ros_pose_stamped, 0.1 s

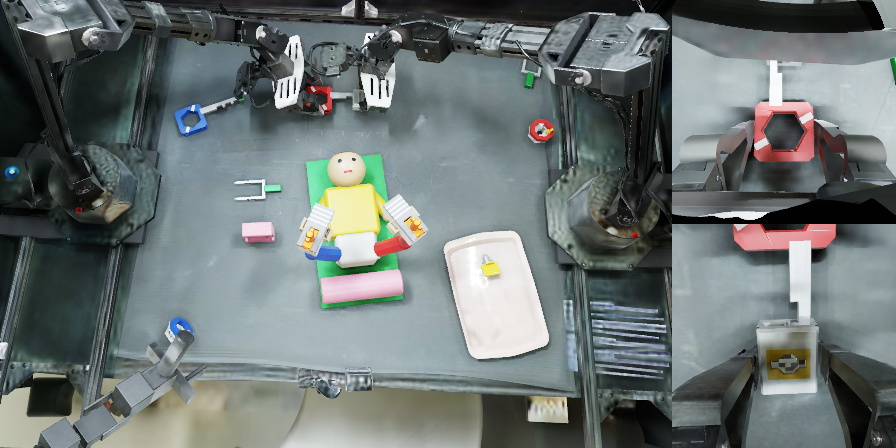R 229 -17 16, -1 25 -97, 100 4 0, 35. L 226 74 16, -3 -46 -89, -100 -4 6, 54. Camera -292 25 909, 28 0 -96, 5 -100 1
right_pose: {position: {x: 0.2288, y: -0.0166, z: 0.0162}, orientation: {x: -0.689, y: -0.714, z: -0.085, w: 0.091}}
right_gripper: {position: 0.0354}
left_pose: {position: {x: 0.2255, y: 0.0744, z: 0.0160}, orientation: {x: 0.707, y: -0.667, z: 0.150, w: 0.181}}
left_gripper: {position: 0.0537}

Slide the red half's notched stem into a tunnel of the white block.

right_pose: {position: {x: 0.2286, y: -0.0167, z: 0.0172}, orientation: {x: -0.689, y: -0.714, z: -0.085, w: 0.091}}
right_gripper: {position: 0.0000}
left_pose: {position: {x: 0.2272, y: 0.0667, z: 0.0191}, orientation: {x: 0.708, y: -0.663, z: 0.158, w: 0.182}}
left_gripper: {position: 0.0126}
